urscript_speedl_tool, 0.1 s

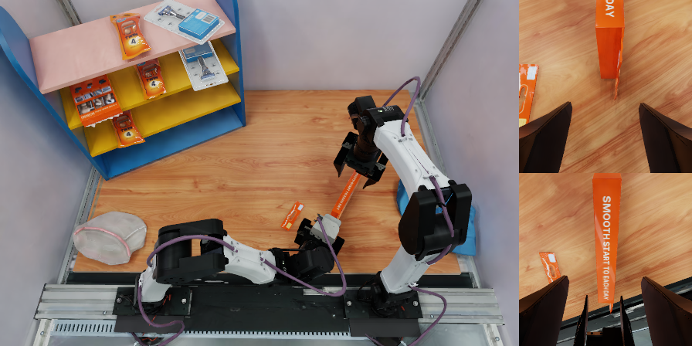R 246 814 467, 9 99 15, 85 0 -52, 71. L 162 898 331, 50 33 80, 85 -1 -53, 65. Camera 965, -2 86 51, 100 2 0

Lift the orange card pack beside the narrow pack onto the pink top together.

speedl(in_tool([0.000, 0.000, 0.000, 0.00, 0.00, 0.00]), a=5) # right
rq_move(50) # right
speedl(in_tool([0.000, 0.000, 0.000, 0.00, 0.00, 0.00]), a=5) # left
rq_move(72) # left
